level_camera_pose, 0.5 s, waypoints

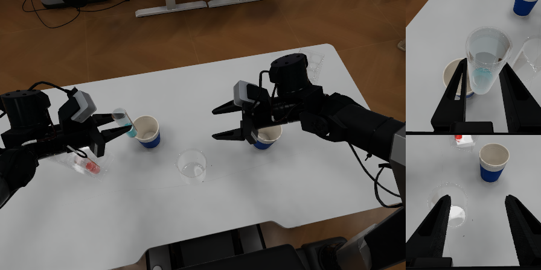R 34 484 257, -89 45 2, 2 -1 100, 54. L -180 489 260, 76 42 50, 54 1 -84, 28. Camera 702, 0 90 43, 100 0 0
R509621314411545502502499600054 L455622315576542550554501416028

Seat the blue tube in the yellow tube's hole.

R508615321410543489488499599053 L475623318586542529532500405000
